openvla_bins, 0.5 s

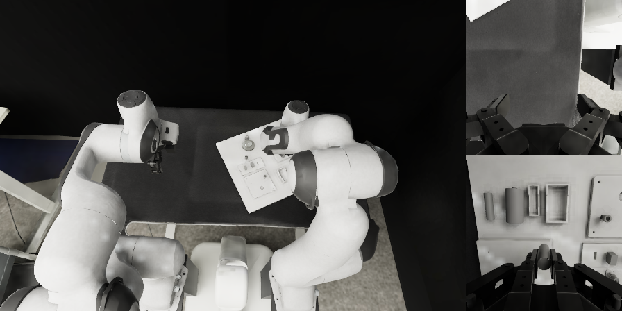R 224 -15 1230, 1 46 89, -92 36 -17, 15. L -251 13 972, 0 47 88, -3 88 -47, 85. Camera 1177, 1 -48 -88

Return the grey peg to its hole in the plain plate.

130 129 140 129 128 129 1 128 128 128 128 128 128 255
